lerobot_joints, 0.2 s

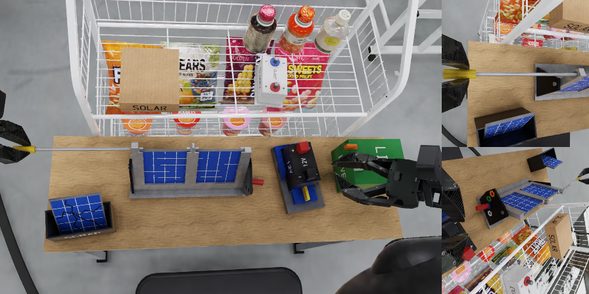R joints 30 -54 0 -131 -23 29 38, 329 -165 100, 32 72 -62, 91 -42 -1, 30. L joints 105 109 66 -58 31 -28 -64, 395 477 57, 0 -44 -90, -100 0 0, 13. Camera 133 204 854, 31 -15 -94, -5 -99 14
{"right_j1.pos": 30.1, "right_j2.pos": -54.3, "right_j3.pos": -0.4, "right_j4.pos": -131.2, "right_j5.pos": -23.3, "right_j6.pos": 29.2, "right_j7.pos": 38.2, "right_grip.pos": 34, "left_j1.pos": 104.8, "left_j2.pos": 108.7, "left_j3.pos": 66.5, "left_j4.pos": -57.9, "left_j5.pos": 31.2, "left_j6.pos": -28.3, "left_j7.pos": -63.9, "left_grip.pos": 14}

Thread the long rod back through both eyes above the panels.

{"right_j1.pos": 30.1, "right_j2.pos": -54.3, "right_j3.pos": -0.4, "right_j4.pos": -131.2, "right_j5.pos": -23.3, "right_j6.pos": 29.2, "right_j7.pos": 38.2, "right_grip.pos": 34, "left_j1.pos": 104.0, "left_j2.pos": 107.9, "left_j3.pos": 66.4, "left_j4.pos": -60.4, "left_j5.pos": 30.5, "left_j6.pos": -26.3, "left_j7.pos": -63.4, "left_grip.pos": 0}
